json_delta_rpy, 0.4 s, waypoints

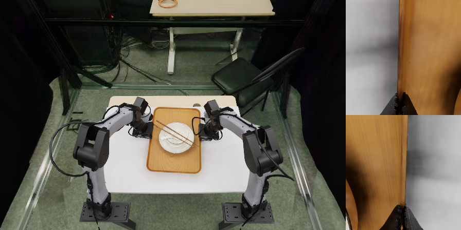R 335 -129 61, 2 35 -94, -5 -93 -35, 4. L 348 133 61, -2 -32 -95, -6 -94 32, 5. Camera -142 -13 979, 56 3 -83, 1 -100 -3

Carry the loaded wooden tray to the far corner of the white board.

{"right": {"position": {"x": 8.2, "y": 70.4, "z": 0.3}, "rotation": {"roll": 0.1, "pitch": 0.5, "yaw": 0.0}, "grip": 0.00}, "left": {"position": {"x": 4.1, "y": 68.4, "z": -1.1}, "rotation": {"roll": -1.3, "pitch": 0.5, "yaw": 0.2}, "grip": 0.00}}
